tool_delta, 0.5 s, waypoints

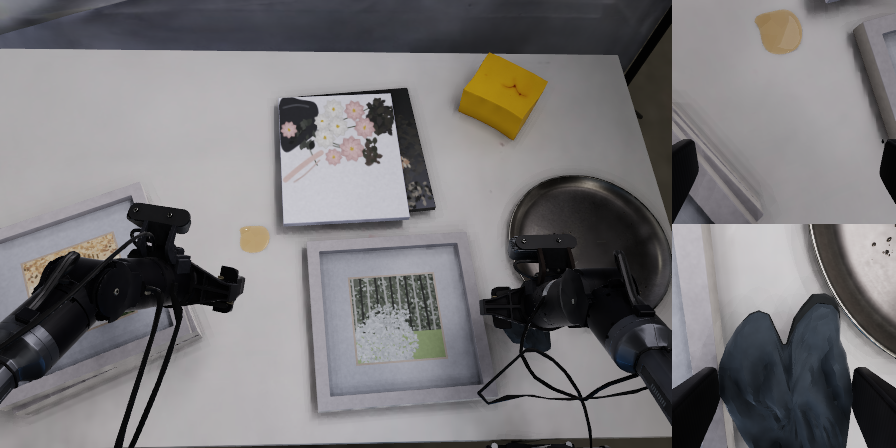R 303 791 236, 1 98 21, 100 -1 2, 74. L -150 735 258, 30 88 36, 94 -22 -26, 100. Camera 860, 4 91 42, 100 -4 0

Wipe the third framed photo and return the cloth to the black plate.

R558563515499501508488 L500500500
